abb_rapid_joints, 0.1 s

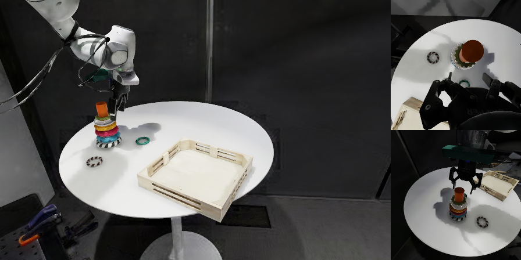R joints 18 34 13 -101 9 132 72, 545 363 132, -15 19 -97, 75 66 1, 88. Camera 184 -484 528, 61 64 -48, 72 -69 -1
MoveAbsJ [17.7,33.9,13.4,-100.8,9.0,131.8,72.0], vmax, fine, tool0;
g_MoveTo 87.8;

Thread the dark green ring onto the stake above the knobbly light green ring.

MoveAbsJ [15.4,40.2,12.5,-94.0,9.0,129.3,68.5], vmax, fine, tool0;
g_MoveTo 87.5;
